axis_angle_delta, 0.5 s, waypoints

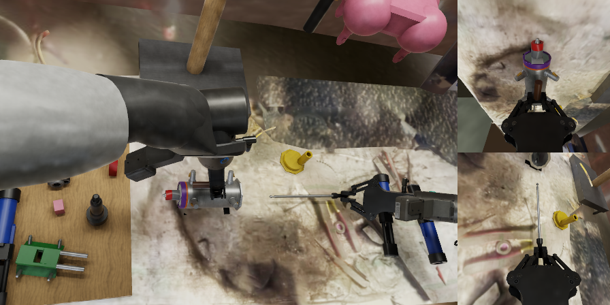R 389 -308 30, 36 70 -62, 87 0 50, 8. L 394 7 86, 0 -27 -96, 100 0 0, 18. Camera 154 193 707, 43 -30 -85, -11 -95 28

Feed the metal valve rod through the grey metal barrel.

right position: -0.1 0.4 -0.3; rotation: 0.75 -0.54 0.40 0.3; gripper: 0.0
left position: 0.0 0.0 0.1; rotation: 0.16 0.96 0.21 0.1; gripper: 0.0
